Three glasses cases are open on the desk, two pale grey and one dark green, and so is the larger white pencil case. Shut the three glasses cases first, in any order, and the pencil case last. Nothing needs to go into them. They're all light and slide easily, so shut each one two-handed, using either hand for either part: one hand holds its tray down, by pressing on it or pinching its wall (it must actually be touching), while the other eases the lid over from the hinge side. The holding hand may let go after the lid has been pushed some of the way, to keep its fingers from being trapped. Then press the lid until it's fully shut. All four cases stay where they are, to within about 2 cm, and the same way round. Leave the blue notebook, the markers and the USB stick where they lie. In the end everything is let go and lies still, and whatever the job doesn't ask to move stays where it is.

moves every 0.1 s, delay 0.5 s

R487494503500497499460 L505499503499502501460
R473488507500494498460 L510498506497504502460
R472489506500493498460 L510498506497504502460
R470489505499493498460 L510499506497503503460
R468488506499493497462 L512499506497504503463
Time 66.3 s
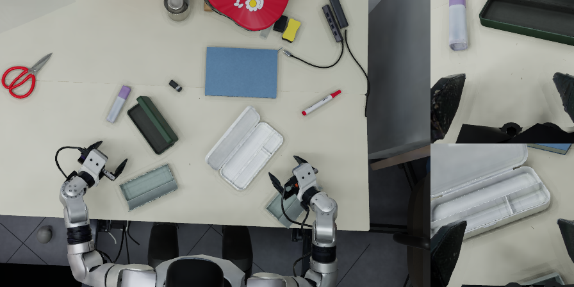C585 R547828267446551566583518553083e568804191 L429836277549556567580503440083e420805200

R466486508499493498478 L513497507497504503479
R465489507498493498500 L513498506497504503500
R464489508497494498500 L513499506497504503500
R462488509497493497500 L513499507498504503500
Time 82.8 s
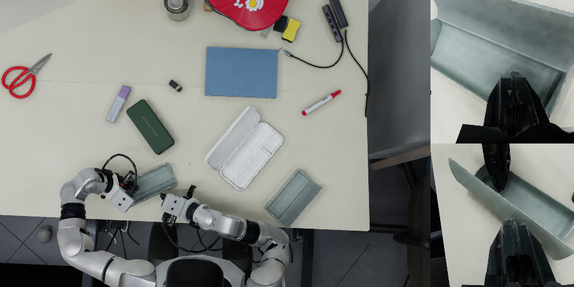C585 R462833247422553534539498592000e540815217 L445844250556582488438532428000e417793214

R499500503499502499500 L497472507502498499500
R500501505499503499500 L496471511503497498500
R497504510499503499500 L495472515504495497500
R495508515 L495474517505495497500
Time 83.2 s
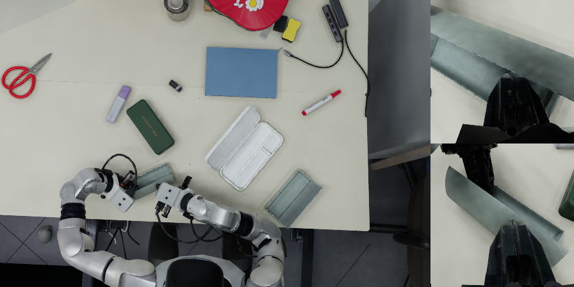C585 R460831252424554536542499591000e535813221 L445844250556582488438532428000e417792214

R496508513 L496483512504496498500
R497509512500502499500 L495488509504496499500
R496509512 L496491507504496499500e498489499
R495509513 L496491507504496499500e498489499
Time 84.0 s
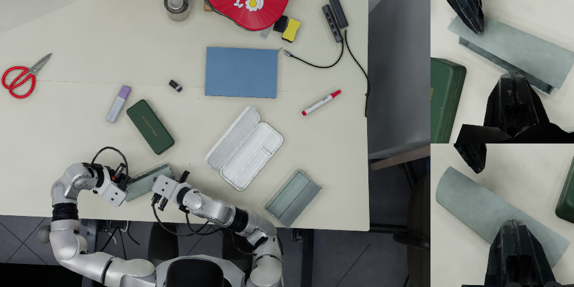C585 R458834257426557537546502589000e532812222 L443830256558581496444537426000e415786214

R505508500 L498498501502498500500
R505508500 L499498502502498500500
R505508499 L498499501
R505508499 L498499501
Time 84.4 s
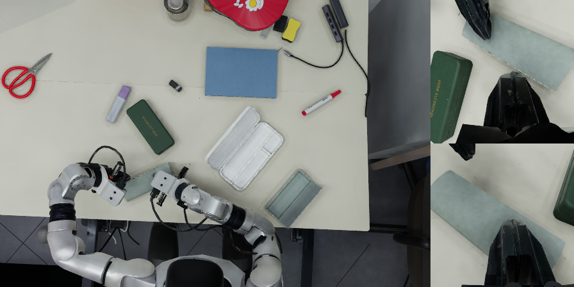C585 R457837260427557537547502588000e531812223 L442829258559581500446539425000e414783214

R504507499 L498499501
R504507499499501497500
R505508499499501497500
R505508499499501497500
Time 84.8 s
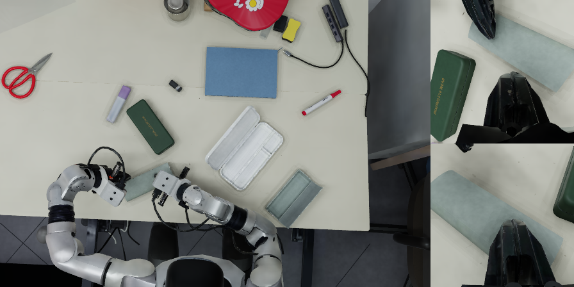C585 R458838260426556538547502588000e532812222 L442829258560580502448541425000e414783213

R505507499
R505507500
R504506500
R502498500
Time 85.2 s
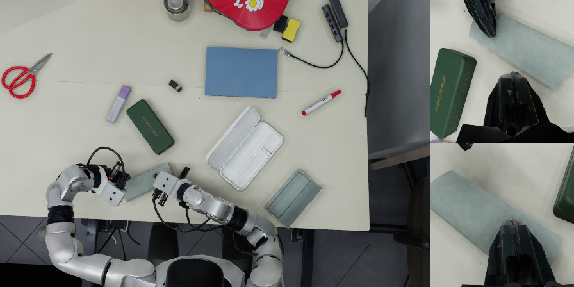C585 R458838260426555538547502588000e533813222 L442828258560580503448541425000e414782213

R500489500
R501489497 L507497499
R502490495498500502500 L513493497
R503488493498500504500 L520491496499500499500
R503487493498500505500 L523490495
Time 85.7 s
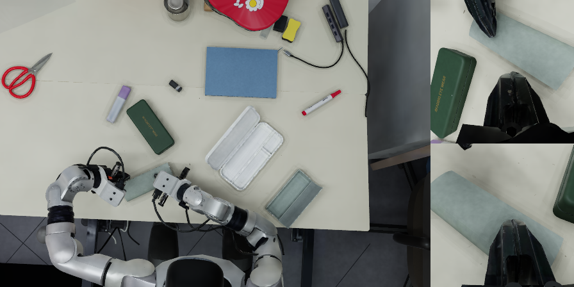C585 R458838260426555539548502588000e533813222 L442828258560580503449541425000e414782212

R504486492498500505500 L526488495498500497500
R505485492499500505500 L527487495498500497500
R508484491499500505500 L530487495498500497500
R510483491499500505500 L530486495
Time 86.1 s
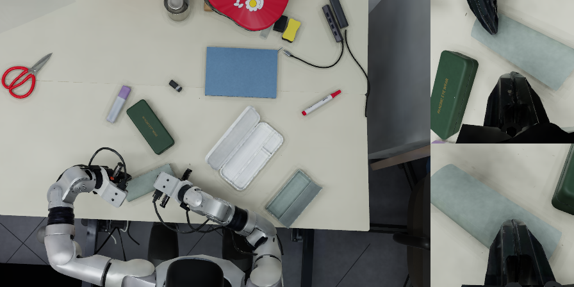C585 R460838258429560537548502588000e533813222 L444827257559581503448541425000e413781212

R512482491499500505500 L532485494
R513481492499500504500 L533485493499501498500
R516481492499500504500 L534485493
R519481492499500504500 L534486492
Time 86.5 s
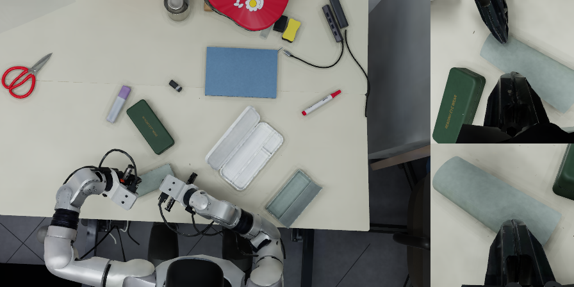C585 R464837255429561536549506587000e535814219 L452824255560580502449540424000e413777210

R522481493499500504500 L536487490498500498500
R523480494500500504500 L537488490498500498500
R525480496500500504500 L538489490498500498500
R526480496500500504500e530488497 L537490489498500498500
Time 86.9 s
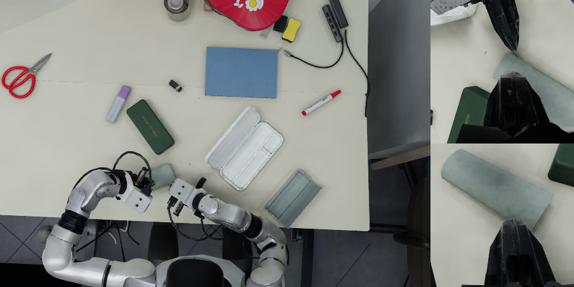C585 R470835252429562535550508586000e539815217 L461820254561579501449540424000e413775210

R528480497499500504500e536482497 L538493488
R528479496499499504500 L537495487497500499500
R527476498500499506500 L538498487
R531479498500500505500 L537500488497500500500
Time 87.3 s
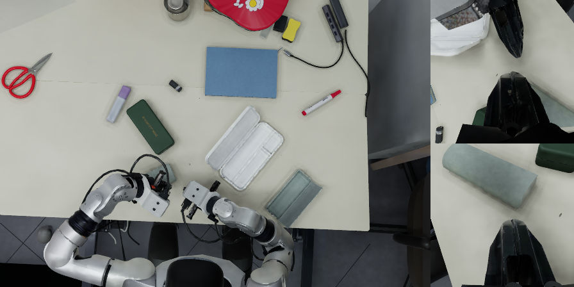C585 R481831250430563534551510585000e546814214 L474814251562578500449541424000e414776213

R533480501500500504500 L538503488
R533479503501500504500e532469478 L537505489
R521482505502500504500e522476484 L524505492
R522483506503501504500 L523507494498500502500
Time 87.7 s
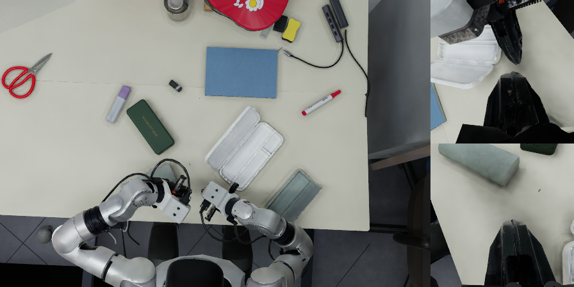C585 R493828248432565533552512584000e557808212 L488810248565576499449542425000e418780222

R525483506503501505500 L527508494
R527486508504502502500 L526506494
R527484510505501502500 L524509496500499501500
R532485509505500502500 L527511497
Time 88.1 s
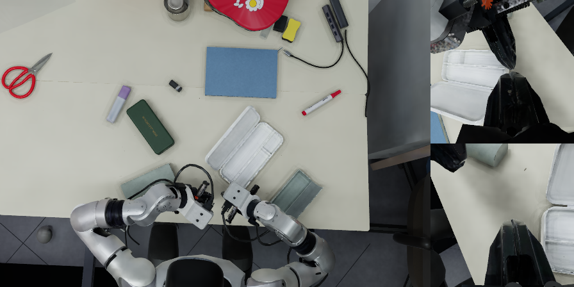C585 R507825247432567531553515584000e568800205 L501810244566575497449541424000e427783233

R531487509505501501500 L527509496501501499500
R532486510506501501500 L525511500
R534487509506500500500 L528512499
R535490508505501499500 L527511497
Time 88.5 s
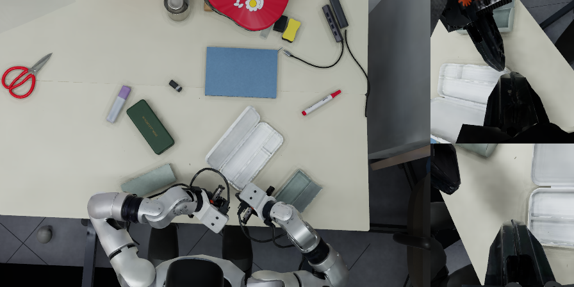C585 R516823246431566530553518583000e573793198 L510812241565576495449539424000e436785239

R535491507506500499500 L526512499
R538493505505500499500 L527514500502501500500
R537495505505500498500 L527514498
R538497503506500498500 L527515499503501499500
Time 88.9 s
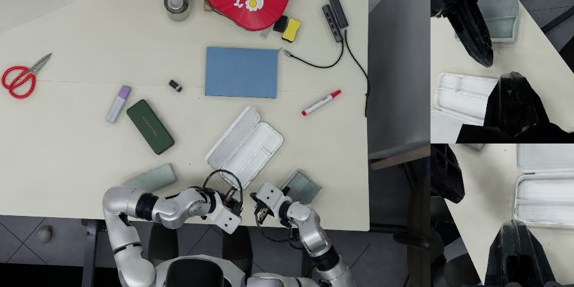C585 R525822246431566530554520582000e575789192 L517815240566575494449538423000e443787242

R539501499505500498500 L528516498503501498500
R538503498505500497500 L528516497502502498500
R536506496505500497500 L527517498502502499500
R534510492505499497500 L527517498502502499500
